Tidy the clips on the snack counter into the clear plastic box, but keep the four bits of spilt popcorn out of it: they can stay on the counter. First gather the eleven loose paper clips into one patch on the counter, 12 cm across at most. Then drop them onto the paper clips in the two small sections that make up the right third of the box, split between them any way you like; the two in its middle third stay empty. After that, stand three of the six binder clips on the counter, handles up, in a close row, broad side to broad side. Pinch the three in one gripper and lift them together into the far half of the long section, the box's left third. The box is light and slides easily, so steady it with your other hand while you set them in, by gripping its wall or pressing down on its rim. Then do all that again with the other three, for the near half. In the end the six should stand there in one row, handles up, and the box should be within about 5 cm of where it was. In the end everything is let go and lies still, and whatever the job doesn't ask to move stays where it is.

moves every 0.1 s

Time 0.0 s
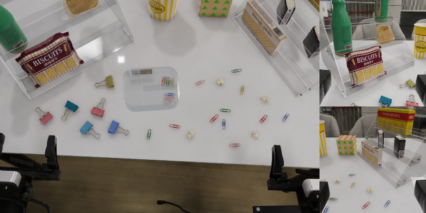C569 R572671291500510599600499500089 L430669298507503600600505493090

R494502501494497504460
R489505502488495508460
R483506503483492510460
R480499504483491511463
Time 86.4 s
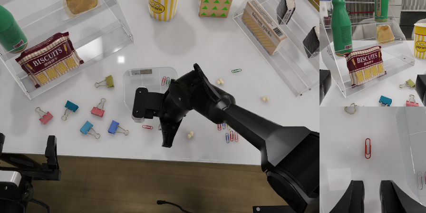C569 R501704315478598504513499599015 L430669298507503600600505493090

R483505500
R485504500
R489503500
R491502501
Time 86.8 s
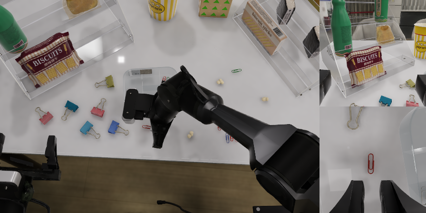C569 R496705315479598503513499599015 L430669298507503600600505493090

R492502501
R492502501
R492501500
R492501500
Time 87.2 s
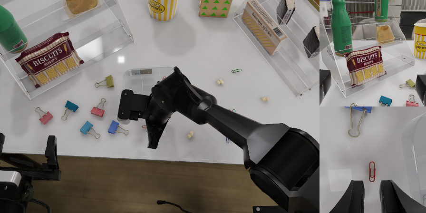C569 R493706315479598503513500599015 L430669298507503600600505493090

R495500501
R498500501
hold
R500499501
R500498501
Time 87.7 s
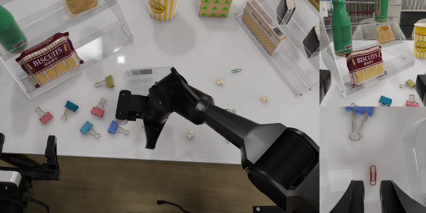C569 R493707314479598503513500599015 L430669298507503600600505493090

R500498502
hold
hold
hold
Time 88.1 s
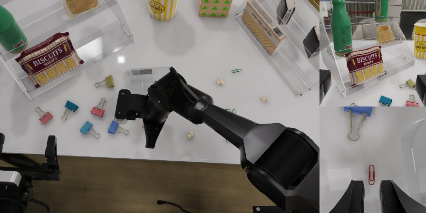C569 R493706315480598503513499599015 L430669298507503600600505493090

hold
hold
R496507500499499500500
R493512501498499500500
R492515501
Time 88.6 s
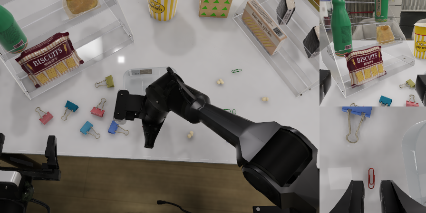C569 R492709315481598502513500599015 L430669298507503600600505493090

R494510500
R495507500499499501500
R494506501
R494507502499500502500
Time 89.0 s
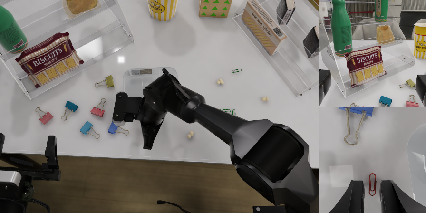C569 R491712315483599501512502599015 L430669298507503600600505493090

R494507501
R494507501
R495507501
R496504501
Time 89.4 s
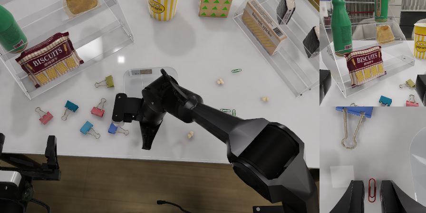C569 R491714315483598500512502599015 L430669298507503600600505493090

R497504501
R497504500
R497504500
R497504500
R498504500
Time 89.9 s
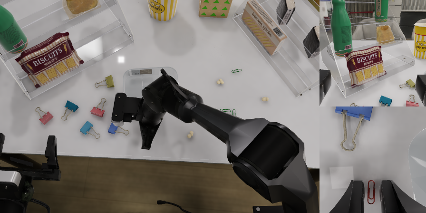C569 R490714316482598501512502599015 L430669298507503600600505493090

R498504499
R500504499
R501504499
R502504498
